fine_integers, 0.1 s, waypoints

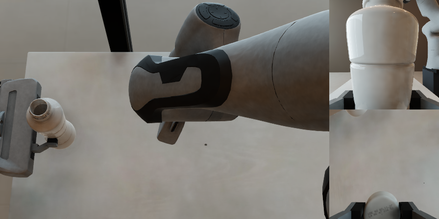R 440 6 116, -20 25 -95, 95 -19 -25, 37. L 404 239 124, 1 -100 -1, -100 -1 -1, 53. Camera 143 14 915, 35 0 -94, 0 -100 0
44036,625,11609,-21982,-17612,11,3702,40385,23943,12421,12170,-12155,12214,5335

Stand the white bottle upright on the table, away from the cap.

44149,1847,9849,-22157,-18654,28,46,40503,23907,11497,12189,-11992,12115,1236
